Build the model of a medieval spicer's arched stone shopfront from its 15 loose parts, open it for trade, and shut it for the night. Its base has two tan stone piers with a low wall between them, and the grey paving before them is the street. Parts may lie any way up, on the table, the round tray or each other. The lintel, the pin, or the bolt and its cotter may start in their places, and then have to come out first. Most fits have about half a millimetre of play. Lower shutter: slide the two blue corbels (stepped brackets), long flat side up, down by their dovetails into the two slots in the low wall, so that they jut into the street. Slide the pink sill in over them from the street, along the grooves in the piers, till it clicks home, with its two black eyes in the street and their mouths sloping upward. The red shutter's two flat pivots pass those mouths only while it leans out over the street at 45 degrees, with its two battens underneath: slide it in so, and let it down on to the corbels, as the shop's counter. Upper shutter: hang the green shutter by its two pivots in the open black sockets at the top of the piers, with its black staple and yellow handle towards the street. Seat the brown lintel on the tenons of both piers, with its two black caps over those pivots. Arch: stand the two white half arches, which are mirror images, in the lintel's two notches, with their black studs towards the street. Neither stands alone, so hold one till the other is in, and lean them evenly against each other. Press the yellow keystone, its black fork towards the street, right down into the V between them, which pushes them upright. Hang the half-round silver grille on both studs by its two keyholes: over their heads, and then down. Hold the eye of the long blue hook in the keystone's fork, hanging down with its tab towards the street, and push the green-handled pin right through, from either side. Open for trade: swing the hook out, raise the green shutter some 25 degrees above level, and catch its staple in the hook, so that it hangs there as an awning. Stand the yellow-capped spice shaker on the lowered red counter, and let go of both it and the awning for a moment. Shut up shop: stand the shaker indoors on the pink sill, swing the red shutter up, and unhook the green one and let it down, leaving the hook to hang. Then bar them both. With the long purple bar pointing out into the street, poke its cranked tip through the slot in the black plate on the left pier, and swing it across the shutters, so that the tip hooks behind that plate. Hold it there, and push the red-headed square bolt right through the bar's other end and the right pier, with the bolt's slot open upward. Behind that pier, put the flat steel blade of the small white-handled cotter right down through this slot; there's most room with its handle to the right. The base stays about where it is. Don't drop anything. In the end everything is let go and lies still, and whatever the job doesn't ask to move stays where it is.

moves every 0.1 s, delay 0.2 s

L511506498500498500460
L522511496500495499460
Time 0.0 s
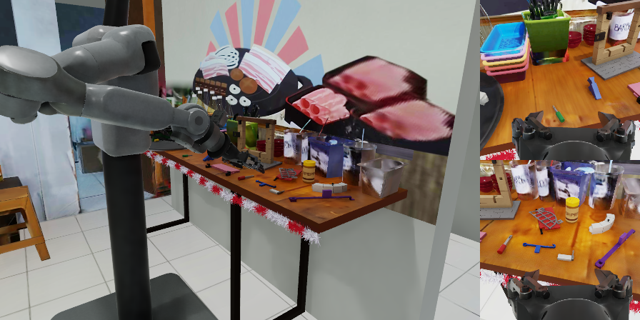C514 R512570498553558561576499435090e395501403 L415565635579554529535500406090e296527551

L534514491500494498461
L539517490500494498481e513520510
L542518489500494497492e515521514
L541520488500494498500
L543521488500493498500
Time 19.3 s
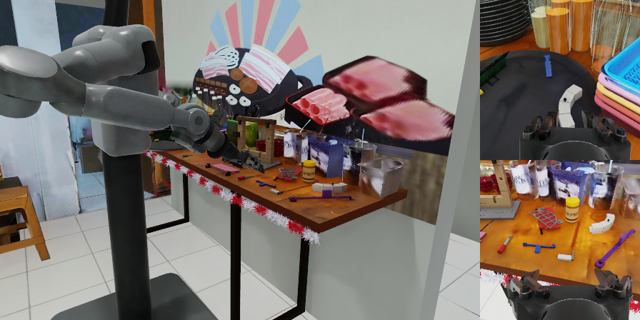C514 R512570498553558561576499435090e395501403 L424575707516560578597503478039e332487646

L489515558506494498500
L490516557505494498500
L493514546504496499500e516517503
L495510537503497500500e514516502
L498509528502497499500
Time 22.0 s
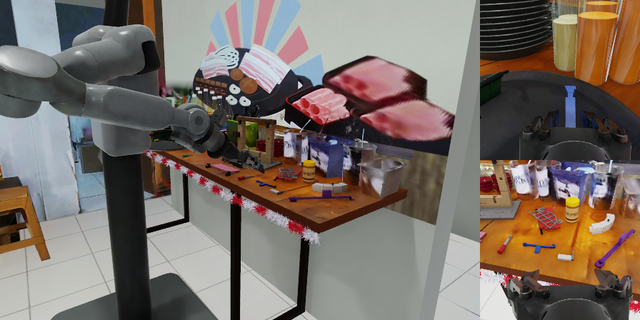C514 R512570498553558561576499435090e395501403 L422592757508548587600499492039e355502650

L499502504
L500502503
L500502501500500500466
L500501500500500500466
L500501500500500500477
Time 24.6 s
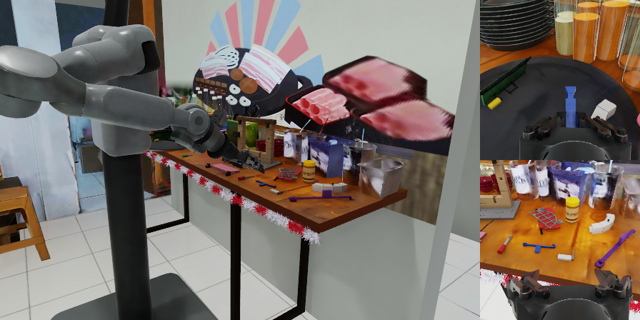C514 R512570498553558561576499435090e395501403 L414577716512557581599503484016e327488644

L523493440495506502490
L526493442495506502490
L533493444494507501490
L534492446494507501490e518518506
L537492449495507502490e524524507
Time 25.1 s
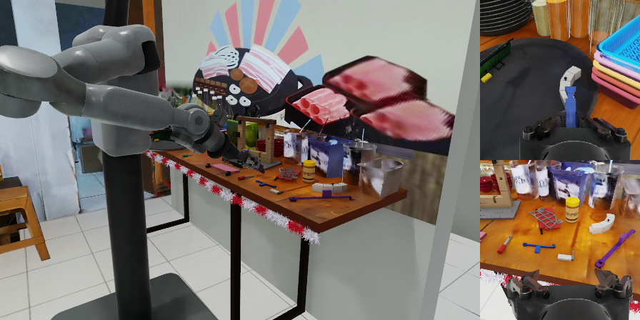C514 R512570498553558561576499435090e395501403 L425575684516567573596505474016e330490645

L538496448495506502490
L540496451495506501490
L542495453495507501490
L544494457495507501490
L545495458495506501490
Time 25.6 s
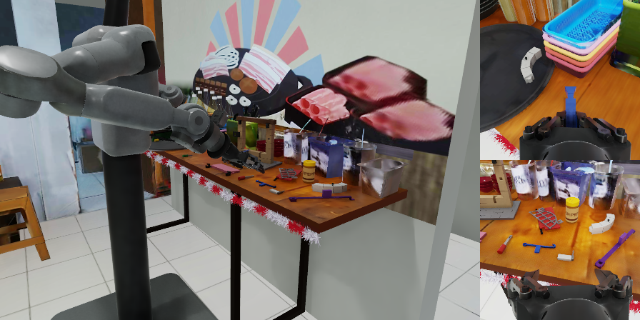C514 R512570498553558561576499435090e395501403 L444573659521574564593506463016e347497649

L545495464497506501490
L546496466498507502490
L546499467496506502490e559487499
L549499469496506501490
L550500471497505501490
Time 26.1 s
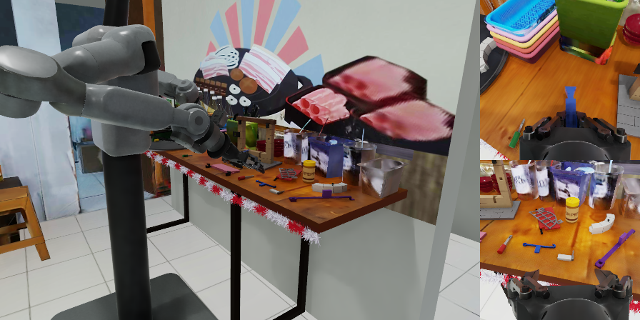C514 R512570498553558561576499435090e395501403 L465572639525580555588504454016e374493653

L552501471496505501490
L553502473496505501490e549494485
L553503475496505501490e547491483
L554504479497506501490
L555507481497505500490
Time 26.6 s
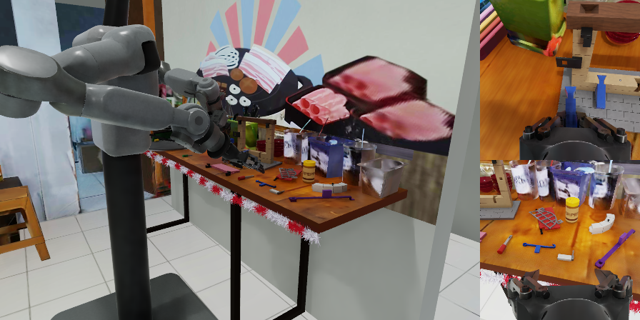C514 R512570498553558561576499435090e395501403 L491573622529584545583501444016e399492647

L548508486497504500490
L540508490497503501490e530494482
L530507497498501501490e523491486
L525504502500502500490
L518505503
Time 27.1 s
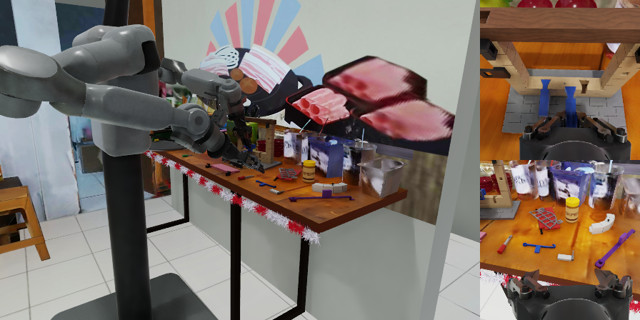C514 R512570498553558561576499435090e395501403 L516577612532588536578498437016e418491637

L514505501
L507504499
L501502501
L499501502
hold
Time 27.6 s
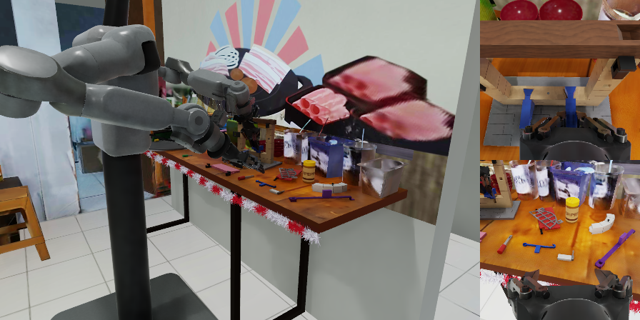C514 R512570498553558561576499435090e395501403 L522578612532588536577498436016e423491634

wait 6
L501502501
L502504502501500499490
L502504502
L501505501502500499490
L502505502
L501505500
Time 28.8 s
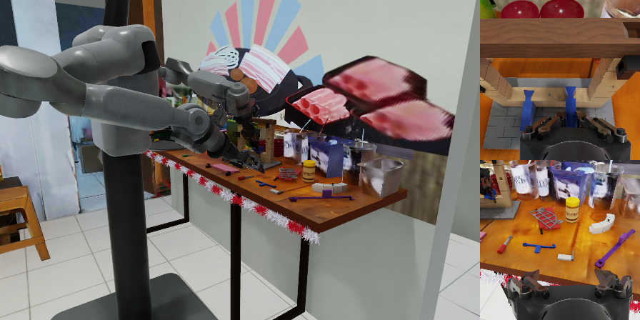C514 R512570498553558561576499435090e395501403 L522580614533586538577498436016e423491633

L501502500e504495498
Le504494498
L501498500
hold
L501499499
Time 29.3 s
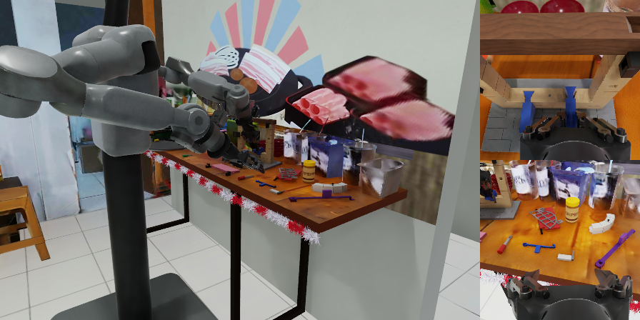C514 R512570498553558561576499435090e395501403 L522581614533586538577499436016e424491633

L501499499
L501499499
L501499499
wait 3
L500501500
L501503499501499500490
L500505499
L500506500
L499504502
L498504501
L498504501
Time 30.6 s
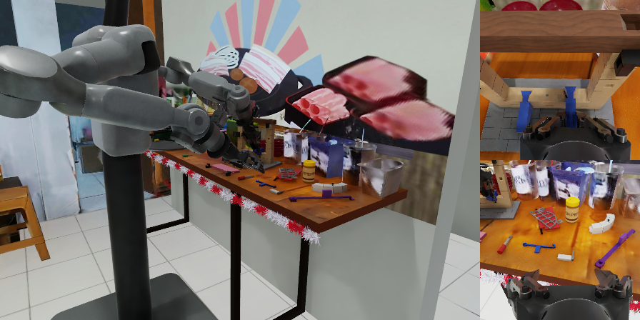C514 R512570498553558561576499435090e395501403 L523582613533586539577499437016e425491632

L498504501
L498504501
L498504501
L498504501
L498504501
L498504501
L498504501
L498504501
L498504501
L498504501
L498501502
L497497502
L497497502
L499498501
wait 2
L499501500
L499503500
L499505500
L499506500
L499505501
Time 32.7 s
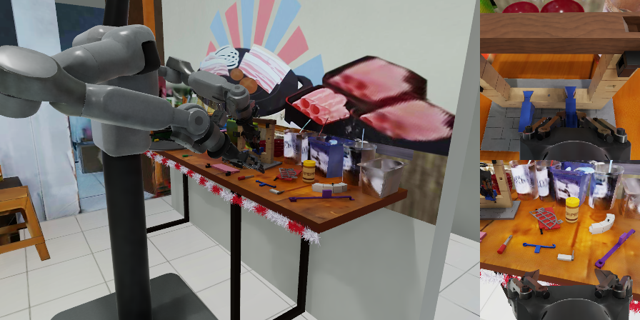C514 R512570498553558561576499435090e395501403 L523581613533586539577499437016e424491633

L500503500
L499502500
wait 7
L499504501
L500507501
L500509501
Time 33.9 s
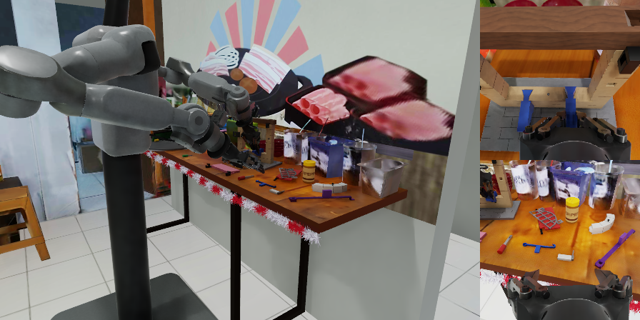C514 R512570498553558561576499435090e395501403 L523583613533586539577499437016e424491632

L499505500
L499505500500501500490
L499506500
L499507500
L500506501
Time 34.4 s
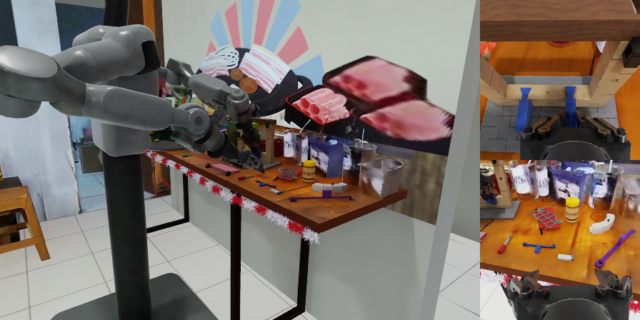C514 R512570498553558561576499435090e395501403 L523586613534586539577499436016e424493632

L500504500
hold
hold
hold
L499501500500500501514
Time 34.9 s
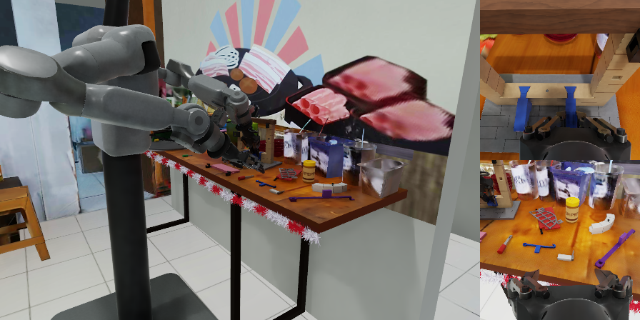C514 R512570498553558561576499435090e395501403 L523587613534586539577499436016e424494632

L499501500500500501512
L500500500500500500510
hold
hold
hold
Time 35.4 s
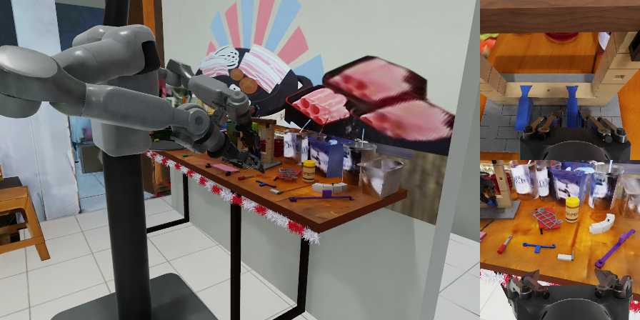C514 R512570498553558561576499435090e395501403 L522587614533586539577500436027e424493632

hold
L499492496
L496485493
L494477491
L492473490
L478480488498502501507
L465488487496505503507
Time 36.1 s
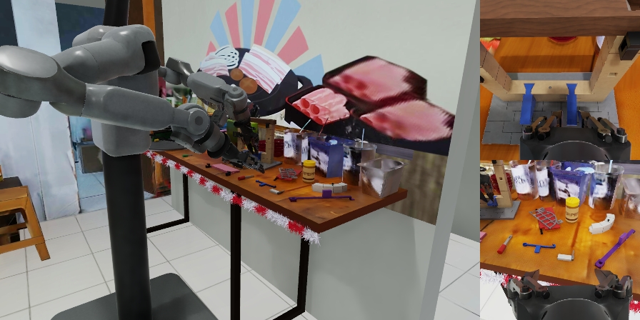C514 R512570498553558561576499435090e395501403 L520582611533586539577500436027e423491634

L452498489495507505505
L447502488494508506500
L443505488494507507500
L443506488494507507500
L444506488494506507500
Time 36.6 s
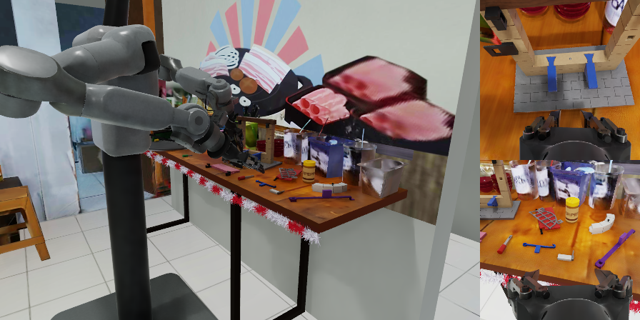C514 R512570498553558561576499435090e395501403 L498579606529591530571500430034e410488642

L445506489494505506500
L451505489494505505500
L455505490495504505500
L465503492496502505500
L472503493497502504500
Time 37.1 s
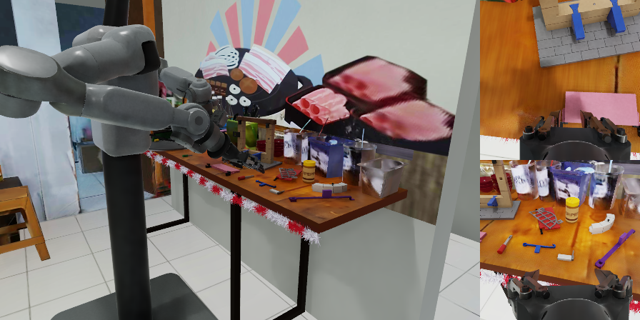C514 R512570498553558561576499435090e395501403 L472582601521596518565500424034e394487650

L486501497
L495501499
hold
hold
hold
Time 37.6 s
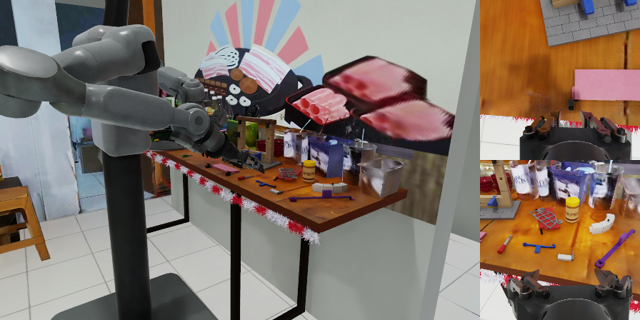C514 R512570498553558561576499435090e395501403 L463583599517597514563500422034e388487651

L502510502
L504518503
L502520502
L502516501
L502513501499501500500
L502510501
L501507502
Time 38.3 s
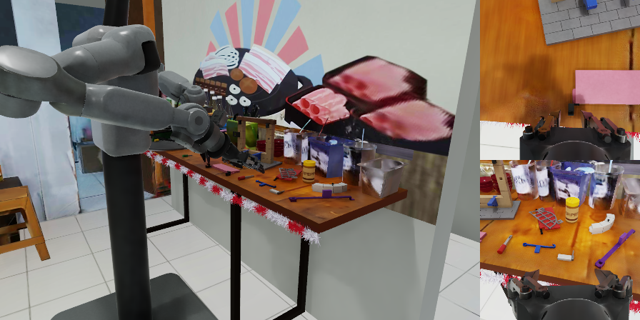C514 R512570498553558561576499435090e395501403 L464591599518597514563500422034e389490651

L501506501
L501507500
L501507500
L500505501
L501503500
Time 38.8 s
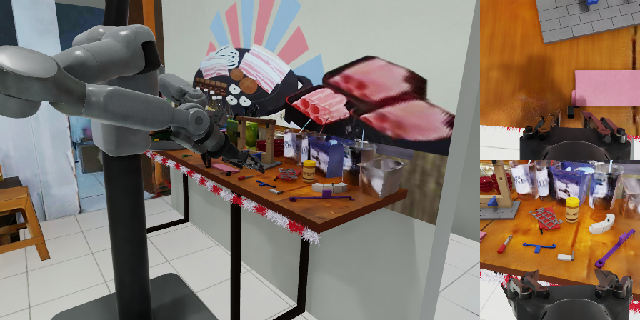C514 R512570498553558561576499435090e395501403 L465595600518597513562499422034e390492651

L501503500
L501503500500500500466
L500502500500500500466
L500500499500500500478
L500500499500500500491
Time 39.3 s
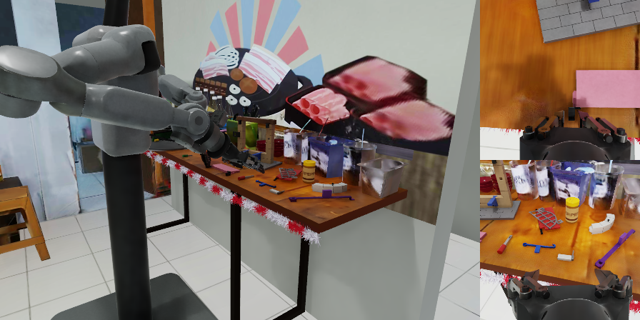C514 R512570498553558561576499435090e395501403 L465596600518597513562499422016e390492650

L500500499500500500491
L500500499500500500491
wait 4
L500490500
L500480500
L503483501
L504492501
L501498501
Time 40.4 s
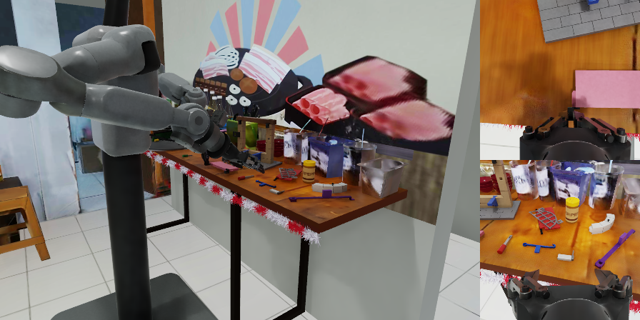C514 R512570498553558561576499435090e396501403 L465591600518598513562499422010e389491651

L501498502
L501498502
L501498501
L501498501
L502498501
L502498502
L502498502
L502498502
L502498502
L502498502
R513499503496497502500 L487496505499498500491
R525497506492494503500 L472494509497497500491
R537490514490491502500 L458492510495496500491
R539490519489490503500e593492481 L451492510495496500491
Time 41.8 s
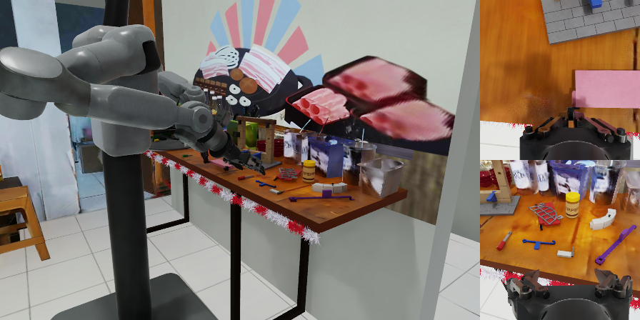C514 R514571498550562560577499437090e402502401 L462590601518598512564498423010e384490652

R535489526490489502500e596481487 L448491512495496500491
R525493530489489502500 L449490512494496500491
R515495537491490502500 L449489515494495500491e423496488
R510494543492489502500 L448488516495494500491e421496480
R499498549491489503500e590452524 L448486519494493500491
